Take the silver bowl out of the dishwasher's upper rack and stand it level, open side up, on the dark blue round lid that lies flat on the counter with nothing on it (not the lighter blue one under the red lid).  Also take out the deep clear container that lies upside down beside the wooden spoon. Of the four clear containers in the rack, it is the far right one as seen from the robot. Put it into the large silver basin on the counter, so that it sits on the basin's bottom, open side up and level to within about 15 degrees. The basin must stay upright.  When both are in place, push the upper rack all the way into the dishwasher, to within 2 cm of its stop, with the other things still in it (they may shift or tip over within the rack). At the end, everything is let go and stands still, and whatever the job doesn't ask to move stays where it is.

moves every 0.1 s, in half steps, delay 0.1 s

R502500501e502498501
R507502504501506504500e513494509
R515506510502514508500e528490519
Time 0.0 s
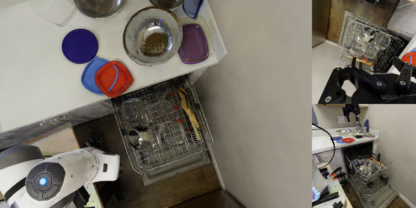C584 R463682222514599500435509575088e362607147

R526510520503526512500e548482531
R539514529503536518500e571478547
R554520537504546522500e595474561
R567528542502554529500e618474574
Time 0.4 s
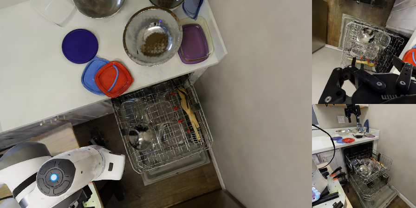C584 R465684224510599500443506582088e366605149

R576538543501562533500e639480582
R587550545498570538500e657488588
R596562546497576540500e672502590
R601576545493582543500e687518592
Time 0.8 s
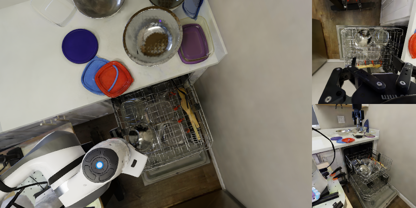C584 R474691229497600500469499595088e382603159

R607592543490586546500e696536589
R611606540486590547500e702556586
R611622536482592548500e705578581
R609636528478594549500e704598571
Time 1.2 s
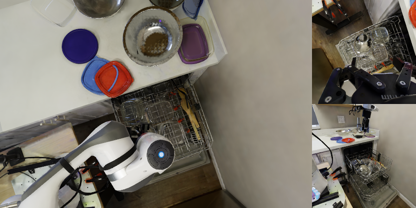C584 R488705233477597501511501599088e407606170

R603650522476594550500e699618560
R597660513474592549500e689638548
R586668505470590550500e678654536
R576672498468588550500e663666526
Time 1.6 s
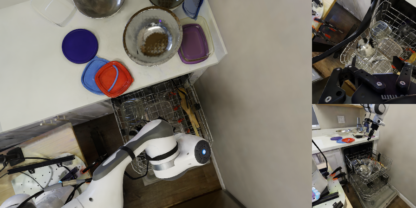C584 R501729234458591505552519583088e432620178

R564676491466584551500e645676516
R552676484466580549500e626682507
R540672479465576547500e608684500
R527664476465570545500e587680493
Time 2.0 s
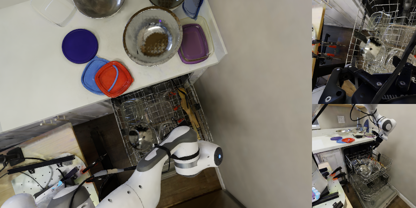C584 R508757231442580512573546550088e452642181

R516650475466564542500e569674487
R508636475469558539500e553662483
R502620479472550535500e539648483
R499602480475542532500e528632482
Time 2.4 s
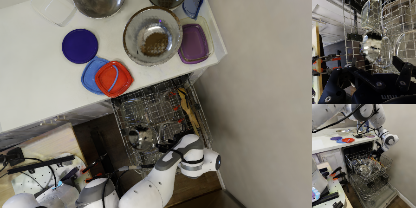C584 R509781225432571518573566517088e462664179

R498580484478536527500e519612485
R499558490483528521500e511590487
R503532495488520516500e506564490
R506510500492512510500e502540493
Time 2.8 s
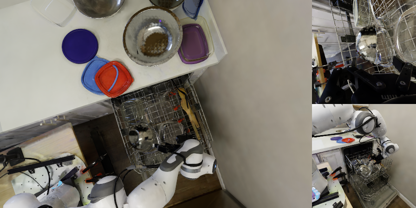C584 R506796222427565522566575498088e465679177

R509494504498508507500
R509486504499506504500
R507484504499506504500
R505486503499504504500
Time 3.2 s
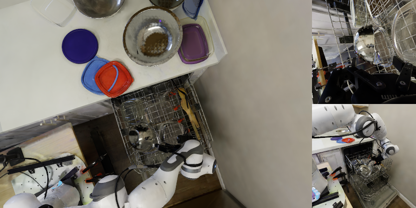C584 R507798222427564523565576495088e466682177

R502486501502504506500
R502490501501504504500
R502496501
hold
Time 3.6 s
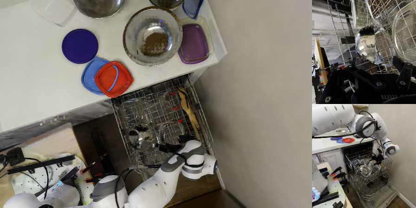C584 R507796222426563524564577494088e466683177

hold
hold
hold
hold
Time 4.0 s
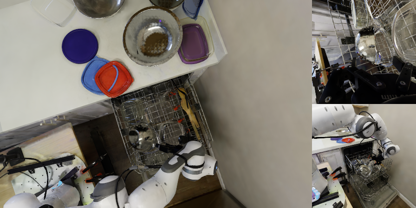C584 R507796222426562524563577494088e466683176

hold
hold
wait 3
R494510500500500500484
R488522501500500500484
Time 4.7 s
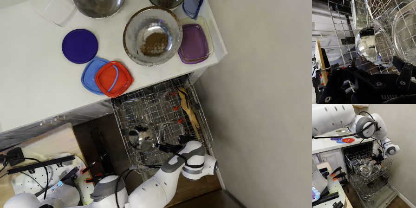C584 R507796222426562525563577494087e466683176

R482532503500498500470
R478540504500498500480
R478546504499498498467
R480548503499498496473
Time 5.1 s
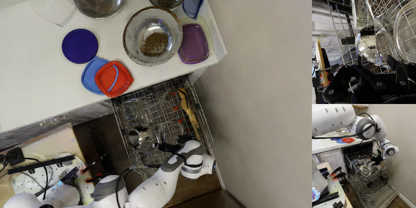C584 R505799222425561525561579494061e466685176

R481550505500498494467
R479550506500498494476
R475546507500496494484
R472540505500496494493
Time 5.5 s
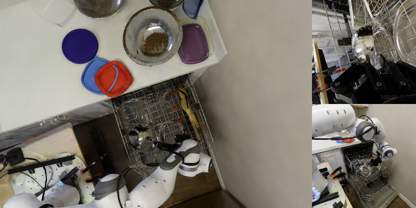C584 R502805223425561525561579493026e466687177

R476532504500496494500
R478526504500496494500
R480522503503496495500
R482520503503496495500
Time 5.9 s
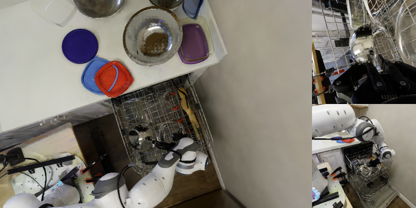C584 R499809224425561524561579492022e465688178

R482518503503496495500
R484518502502496493500
R484518502502496493500
R486516502502496493493
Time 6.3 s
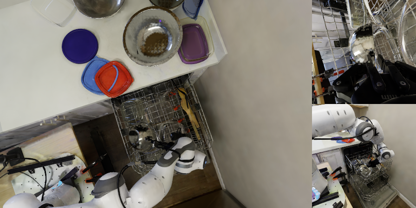C584 R497810225424561524561579493022e465688178

R489512499503496495493
R491510498503496495492
R493508498503496495500
R493508498502496493486
